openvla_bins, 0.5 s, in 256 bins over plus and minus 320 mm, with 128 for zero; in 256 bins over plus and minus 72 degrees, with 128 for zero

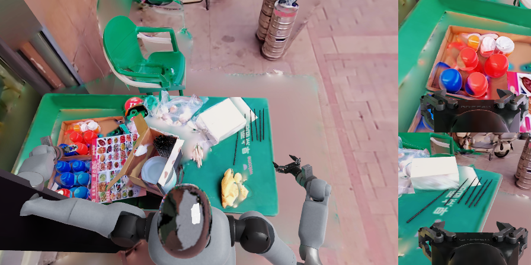R 453 143 1340, -27 -40 88, 93 -33 14, 102. L -752 96 1393, -14 -4 99, 95 -27 12, 102. Camera 1417, -1 -46 -89

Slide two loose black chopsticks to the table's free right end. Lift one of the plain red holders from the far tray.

119 111 148 120 137 145 189 133 128 135 127 118 109 225
